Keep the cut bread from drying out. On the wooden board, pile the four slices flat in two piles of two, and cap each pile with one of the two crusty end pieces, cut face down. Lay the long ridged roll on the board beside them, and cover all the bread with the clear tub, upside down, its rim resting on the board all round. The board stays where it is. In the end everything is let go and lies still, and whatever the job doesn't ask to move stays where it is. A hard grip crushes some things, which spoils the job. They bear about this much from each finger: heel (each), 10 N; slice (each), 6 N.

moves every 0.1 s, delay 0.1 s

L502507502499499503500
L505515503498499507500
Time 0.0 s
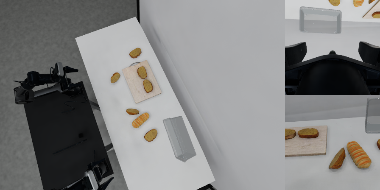C577 R454712195575551542452499587100 L399715329583551523468510594100

L509534506495498516500
L511550508493497523500
L508563509491496531500
L503569509489495535500
L497564507488495536500
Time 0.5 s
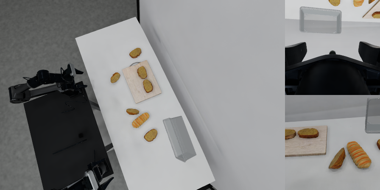C577 R454712195575551542452499587100 L402732331563575519462509592100

L494558505488496535500
L493547505488496532500
L494541506488496530500
L501533509490496526500
L509527512491497522500
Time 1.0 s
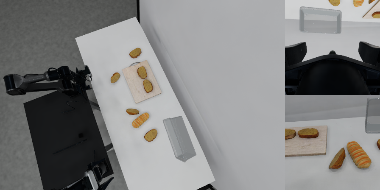C577 R454712195575551542452499587100 L398755332517598505453504588100

L525522521494496516500
L535521528495496512500
L547522536498495506500
L555523542500495502500
L561523548503496498500
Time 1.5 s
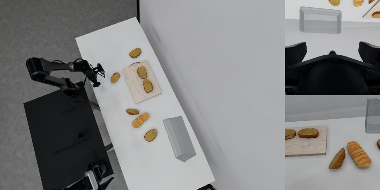C577 R454712195575551542452499587100 L409765341494600495448501585100

L564523552504496495500
L564521555506496492500
L565520557507496490500
L564517558508496489500
L564515559509497488500
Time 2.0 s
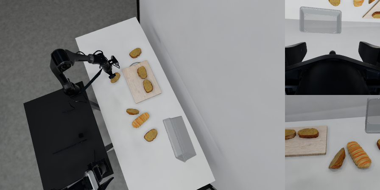C577 R454712195575551542452499587100 L435774362502600501443500582100

L562512561509497487500
L562510563510497487500
L560507564511497486500
L560505565512497485500
L557501565513497485500
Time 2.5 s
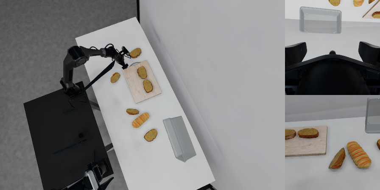C577 R454712195575551542452499587100 L461780387519597514438501579100

L556498564513497485500
L547495557512498486500
L540494549510498487500
L528494535508498490500
L519495525506499493500
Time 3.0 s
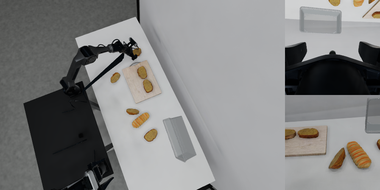C577 R454712195575551542452499587100 L480781410535589529436500577100

L511496514504499496500
L507496508502500498500
L504496505
L503496503
L502498503
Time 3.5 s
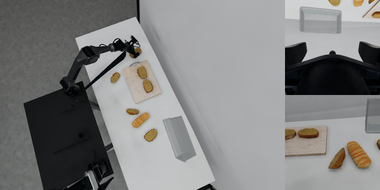C577 R454712195575551542452499587100 L484781414538587532435500576100

L501498503
L501498502
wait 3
L501503501
L502507502
L503516503
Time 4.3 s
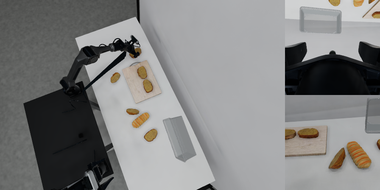C577 R454712195575551542452499587100 L484781415539586533435500576100

L503523504
L504527505
L504529505
L504525505
L504520504
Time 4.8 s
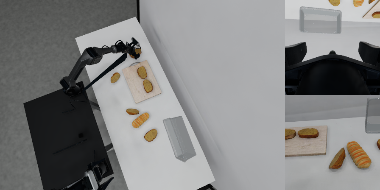C577 R454712195575551542452499587100 L485791416538587532435500576100

L504513503
L504507502
L503502502
L502500501
hold
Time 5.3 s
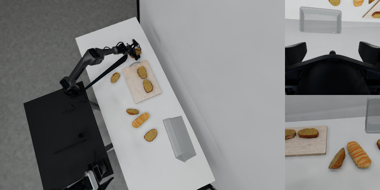C577 R454712195575551542452499587100 L485796417538587532435500576100

hold
hold
hold
L501500500500500499468
L500500500500500499468
L500501500500500500482
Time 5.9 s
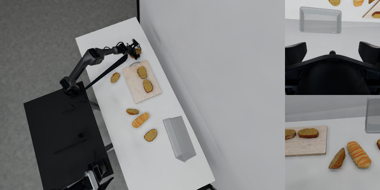C577 R454712195575551542452499587100 L486795417539586533435500576080

hold
L499501499
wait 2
L499498499
L499495499
L499488499
L499480499
L499473499
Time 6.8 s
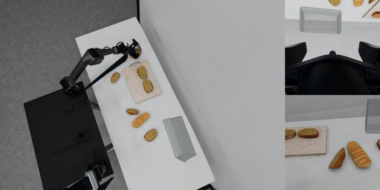C577 R454712195575551542452499587100 L486795417539586533435500576070

L499469499
L499474499
L499479498
L499488498
L498494497
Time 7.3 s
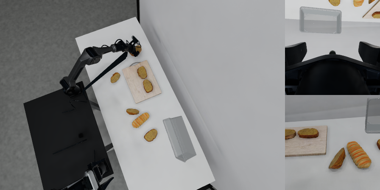C577 R454712195575551542452499587100 L486786418540585534435500576070

L499496497
L499496498
L500495498
L500495498
L500496499
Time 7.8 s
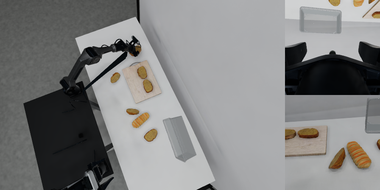C577 R454712195575551542452499587100 L486785417539586533435500576070

L500497499
hold
hold
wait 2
L502498496501504501500
L504495493501507503500
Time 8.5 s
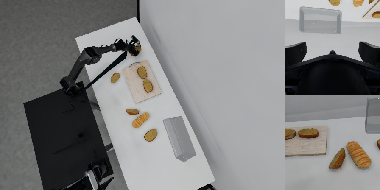C577 R454712195575551542452499587100 L486784417539586533435500576070

L509489484501517505500
L515484476502524507500
L522479467502534507500
L526476460502540507500
L525479454501545506500
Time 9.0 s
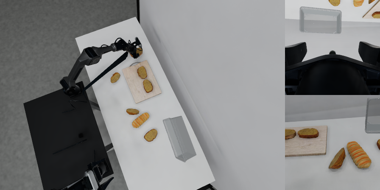C577 R454712195575551542452499587100 L489781409539590522460495591070

L523483450501546505500
L520488448500547502500
L518493447499546501500
L515498445497546499500
L512502444496546498500
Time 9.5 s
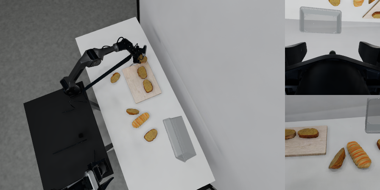C577 R454712195575551542452499587100 L497774389541591495522495597070

L508506446495544496500
L506508449495541495500
L504513459495533495500
L503517468496526496500
L502522480497516498500
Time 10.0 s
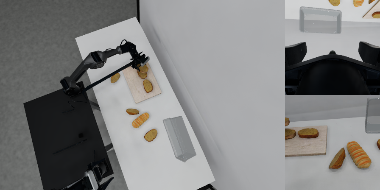C577 R454712195575551542452499587100 L500776370536588468569497572070

L501525489497509500500
L501524494498504501500
L500521496
L501515497
L502510498
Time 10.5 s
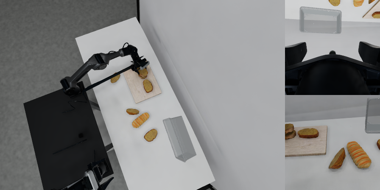C577 R454712195575551542452499587100 L500784367532587462576500565070

L503507499
L503504499
L503503499
L503503499
L503503499
L502503499
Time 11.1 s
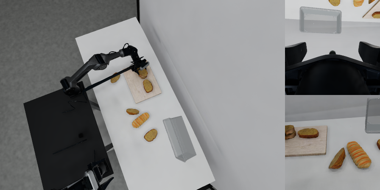C577 R454712195575551542452499587100 L500786366532587462577500564070

L502502499
hold
hold
hold
hold
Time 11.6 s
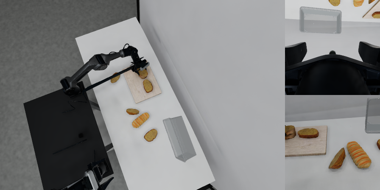C577 R454712195575551542452499587100 L500786366532587461577500564070

hold
L500499500500500500521
L500500500500500500521
L500500500500500500511
hold
hold
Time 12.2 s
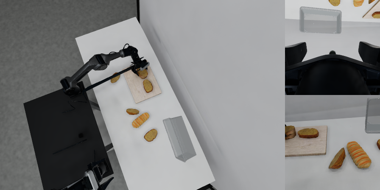C577 R454712195575551542452499587100 L500786366532586461577500564090

hold
L500500500
L500499500
L499496501
L499492501
L498482502
L497472504501499499500
L494464498502501499500
L490463491502502501500
L485470474504508505500
L482477458507513508500
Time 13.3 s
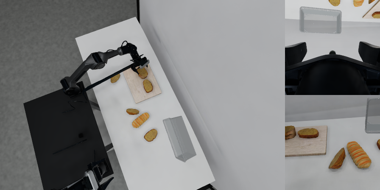C577 R454712195575551542452499587100 L500774365535586464578496563090

L477484439510520510500
L473488427513526512500
L472491424516531511500
L473493425519534509500
L475495428522536507500
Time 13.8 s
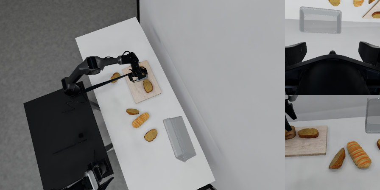C577 R454712195575551542452499587100 L493767339514595471594497535090

L477497432523537506500
L484501436524538503500
L488504438525538501500
L493507438525538499500
L499510438525537497500
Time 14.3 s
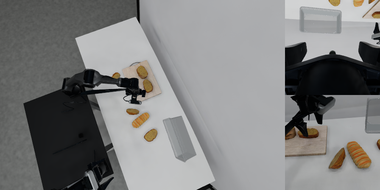C577 R454712195575551542452499587100 L488766308502600497598497480090

L507514436523536494500
L513516434522535492500
L516517434519531490500
L517516435517528488500
L515516447513521489500
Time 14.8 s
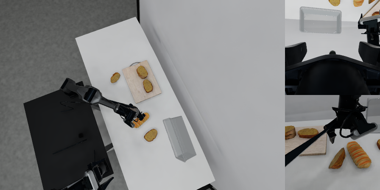C577 R454712195575551542452499587100 L491772277518596520576500435090

L514516459510516490500
L511513478506510493500
L509511491504506496500
L507506500503503498500
L505502503503501498500
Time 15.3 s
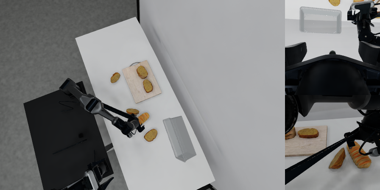C577 R454712195575551542452499587100 L494778262531592524563499422090

L504499504
L503499504
L502499504
L501500504
L501500504
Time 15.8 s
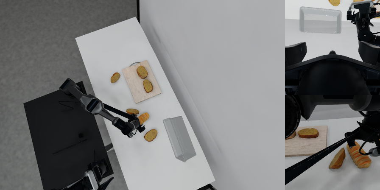C577 R454712195575551542452499587100 L495778262532591525562499422090

L500501503
L499501502
L499502501
L499502501
L499501501
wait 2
L500505501
L501509501
L502518502
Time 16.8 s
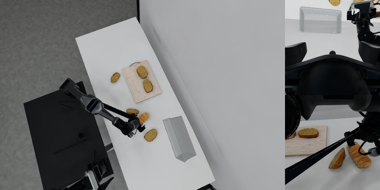C577 R454712195575551542452499587100 L496779263532591526562500421090

L504524502
L506529503
L507530504
L508525504
L509518504
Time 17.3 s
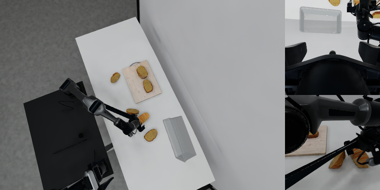C577 R454712195575551542452499587100 L495790263531591527561503421090

L509509503498499498500
L509504502498499498500
L509499501498499498500
L508497501498499498500
L507496501498499498500
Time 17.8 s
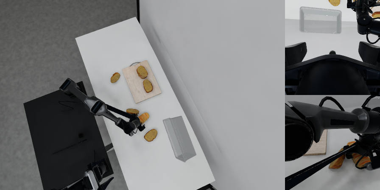C577 R454712195575551542452499587100 L496795264531591527561503421090

L506496501
L506496500
L505496501
L505496501
L504496500
